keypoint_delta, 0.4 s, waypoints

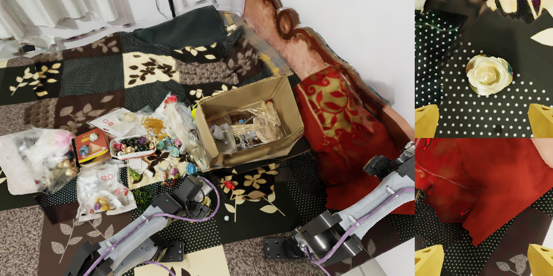R 538 697 287, 35 86 38, 72 1 -69, 69. L -56 905 271, 31 89 34, 74 0 -68, 74. Camera 951, -2 85 53, 100 2 0

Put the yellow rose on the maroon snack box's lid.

R500500500503500497496500503 L517553508511494506506492514
